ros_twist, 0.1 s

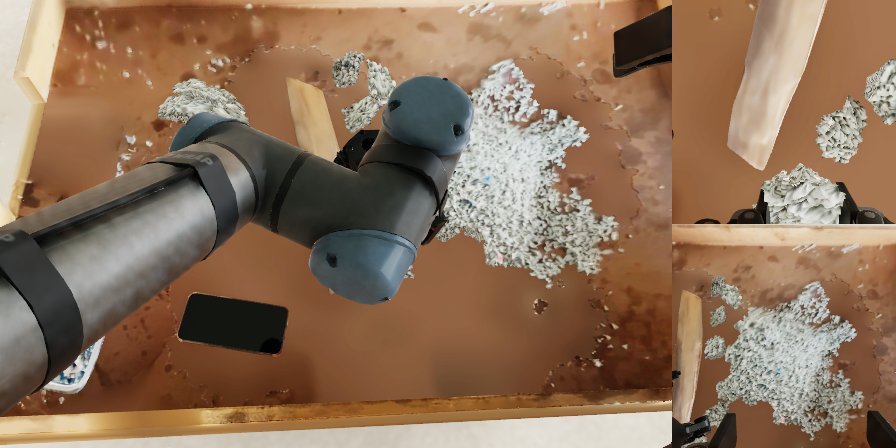R 380 -307 433, 49 0 -87, 1 -100 1, 88. L 352 -102 99, 0 1 -100, 38 -92 -1, 46. Camera 67 6 767, 46 -6 -89, -7 -100 3

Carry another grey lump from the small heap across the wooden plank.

right_twist: {linear: {x: 0.000, y: 0.000, z: 0.000}, angular: {x: 0.00, y: 0.00, z: 0.00}}
right_gripper: {position: 0.088}
left_twist: {linear: {x: -0.002, y: 0.002, z: -0.150}, angular: {x: 0.00, y: 0.00, z: 0.00}}
left_gripper: {position: 0.006}
